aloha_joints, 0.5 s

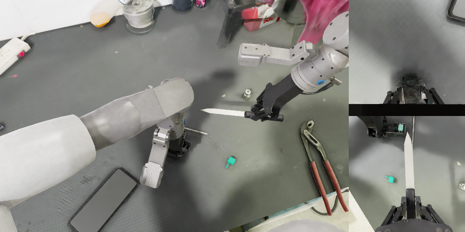R joints 114 76 -106 -111 51 62 59, 369 -232 151, 11 40 -91, 85 -51 -12, 16. L joints -105 9 115 -84 16 -53 -50, 391 -33 24, 1 -4 -100, 65 76 -3, 29. Camera 133 59 713, 46 -17 -87, -34 -94 0
[-1.825, 0.150, 2.004, -1.468, 0.283, -0.932, -0.880, 0.40, 1.986, 1.328, -1.852, -1.942, 0.894, 1.086, 1.035, 0.23]

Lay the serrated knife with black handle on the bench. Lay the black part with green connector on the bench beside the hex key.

[-1.823, 0.153, 2.006, -1.468, 0.286, -0.930, -0.879, 0.63, 1.979, 1.368, -1.866, -1.967, 0.882, 1.047, 1.022, 0.00]
